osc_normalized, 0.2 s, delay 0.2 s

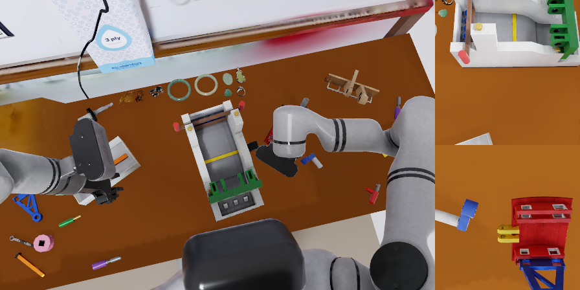R 370 -266 122, 37 -35 -86, 70 71 1, 24. L 267 196 266, 3 -26 -97, -99 -10 0, 27. Camera 118 7 975, 25 -6 -97, -22 -97 0

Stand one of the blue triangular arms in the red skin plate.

[0.002, 0.002, -0.014, 0.000, 0.000, 0.000, 1.00, 0.000, 0.000, 0.000, 0.000, 0.000, 0.000, 0.18]
